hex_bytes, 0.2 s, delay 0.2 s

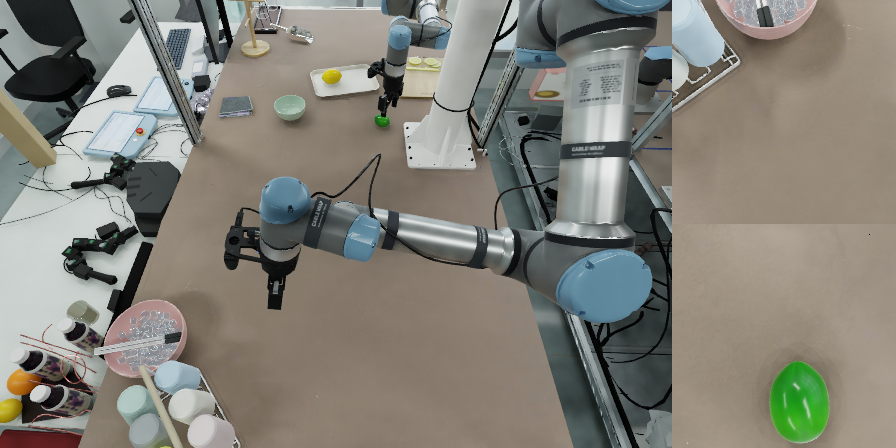R 210 925 1217, -1 100 0, 61 1 79, 79. L -137 723 342, -18 98 -1, 0 1 100, 88. Camera 1010, -1 82 58, 100 1 0

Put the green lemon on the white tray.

83F7FB882800800800178800800800800800800000
